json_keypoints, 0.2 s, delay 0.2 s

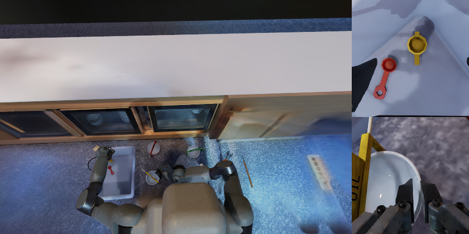R 336 187 60, 26 63 -74, 76 -60 -25, 9. L 463 587 90, 15 21 -97, 81 -59 0, 100. Camera 37 43 1508, 50 -3 -87, -5 -100 1
{"right": {"points": [305.2, 112.4, 148.4, 324.7, 196.3, 63.6, 347.0, 178.6, 56.3]}, "left": {"points": [444.4, 561.6, 206.2, 511.1, 551.9, 90.3, 414.3, 622.1, 90.4]}}

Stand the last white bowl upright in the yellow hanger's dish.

{"right": {"points": [303.6, 113.7, 139.7, 326.9, 194.7, 53.7, 342.1, 182.7, 48.8]}, "left": {"points": [444.4, 561.4, 206.1, 511.4, 551.6, 90.2, 414.1, 622.2, 90.4]}}
